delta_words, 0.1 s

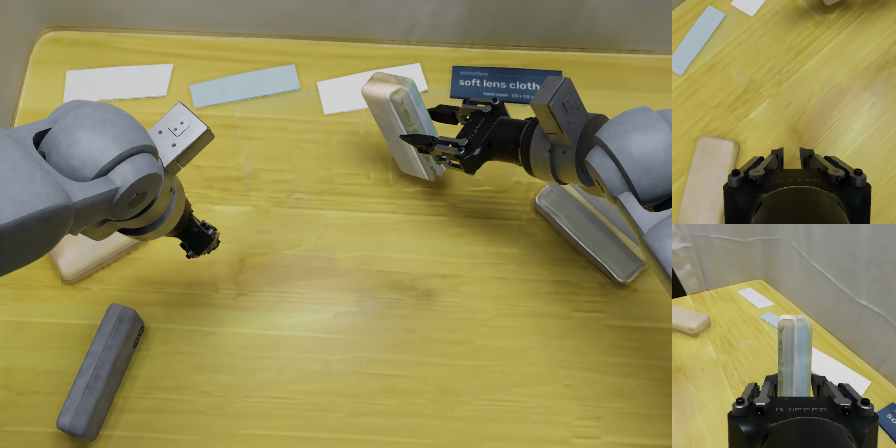R 97 884 523, -68 56 47, 56 0 83, 38. L -148 893 377, 17 97 19, 71 1 -71, 20. Camera 1005, 0 91 41, 100 0 0

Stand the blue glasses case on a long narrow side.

R left 13 up 6 away 5 tipnear 1 ccw 5 tipright 3 close 38 L left 16 up 8 near 25 ccw 6 open 5
